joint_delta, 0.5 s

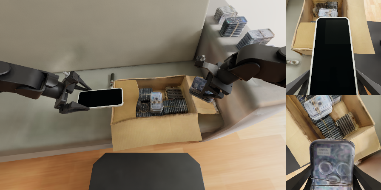R joints -55 57 76 -110 -66 10 66, 477 -210 246, 12 25 -96, 89 -46 -1, 59. L joints 54 -66 -82 98 48 -44 -14, 445 230 226, 8 -68 -73, -99 -11 0, 79. Torso joints 177. Base. Camera 216 24 644, 51 0 -86, 0 -100 0

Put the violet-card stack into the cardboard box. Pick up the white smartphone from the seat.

R497462510541525598487460 L500546499547549578409459 B500500500
